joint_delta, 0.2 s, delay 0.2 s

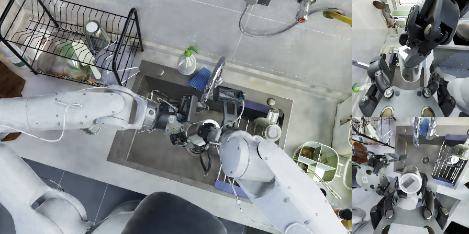R joints 52 -64 -16 -102 64 43 45, 396 33 378, 30 44 -85, 38 -87 -31, 60. L joints 129 25 -139 -125 -7 -17 -6, 389 44 365, 33 -88 -34, -94 -34 -3, 103. Camera 185 19 1173, 23 13 -96, 49 -87 0

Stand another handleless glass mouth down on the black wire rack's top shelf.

R533479489525518495515460 L492530483512469509490459
